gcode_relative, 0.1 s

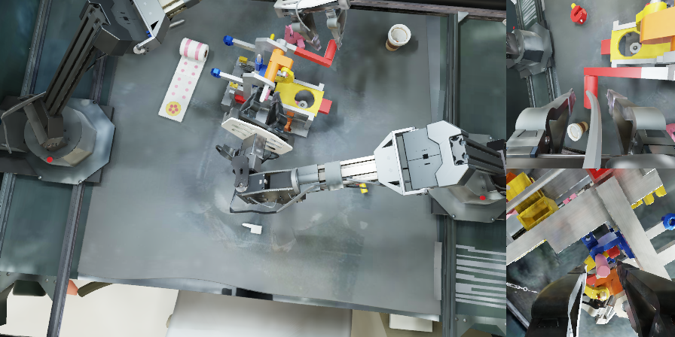R 114 14 145, 97 -9 -23, 20 84 51, 30. L 211 -95 189, -38 -50 -78, 17 79 -59, 37. Camera -196 22 919, 19 1 -98, 9 -100 1

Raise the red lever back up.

T1 G91 G1 X-0.3 Y0.0 Z1.4 A0.1 B-0.1 C-0.2 S30.4
T2 G91 G1 X-1.1 Y-0.9 Z-1.4 A0.4 B-0.2 C-0.1 S37.3
